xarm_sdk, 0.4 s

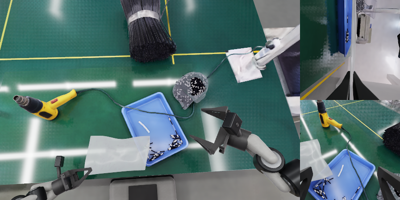R 425 -196 342, 50 77 -40, 84 -54 0, 89. L 309 206 87, 40 -91 -15, 8 -13 99, 4. Camera 340 -22 852, 32 -6 -95, -8 -100 3
right.set_servo_cartesian([425.4, -196.1, 342.1, 179.4, -66.1, 57.8])
right.set_gripper_position(839)
left.set_servo_cartesian([308.9, 205.9, 86.9, 98.4, 1.0, 23.9])
left.set_gripper_position(34)

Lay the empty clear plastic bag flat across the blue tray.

right.set_servo_cartesian([425.4, -196.2, 341.9, 179.4, -66.1, 57.9])
right.set_gripper_position(846)
left.set_servo_cartesian([334.8, 156.0, 90.8, 98.4, 0.0, 23.6])
left.set_gripper_position(0)
